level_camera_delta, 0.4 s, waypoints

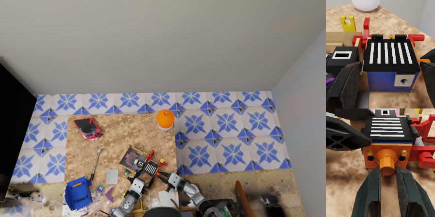R 4 1120 189, -85 25 47, 48 -1 88, 13. L -54 1093 192, 47 27 84, 87 0 -49, 58. Camera 1146, 1 90 44, 100 -2 0

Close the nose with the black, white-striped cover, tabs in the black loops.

R500500500500500500487 L486470476500500500501
